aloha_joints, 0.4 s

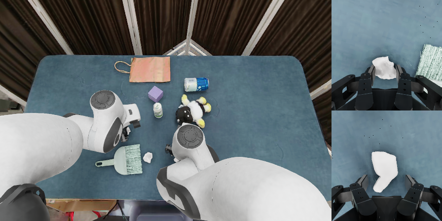R joints 27 10 -2 -156 0 166 -4, 354 -80 28, 0 -1 -100, -26 -96 1, 67. L joints -13 17 3 -145 -1 161 14, 450 173 26, -1 2 -100, -93 -36 0, 36. Camera 225 -20 849, 38 2 -93, 4 -100 0
[-0.234, 0.295, 0.056, -2.522, -0.015, 2.804, 0.249, 0.42, 0.476, 0.173, -0.029, -2.730, 0.000, 2.897, -0.067, 0.78]

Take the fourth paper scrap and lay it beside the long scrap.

[-0.189, 0.084, 0.021, -2.561, -0.201, 2.647, 0.423, 0.00, 0.458, -0.040, -0.035, -2.706, 0.195, 2.630, -0.262, 0.79]
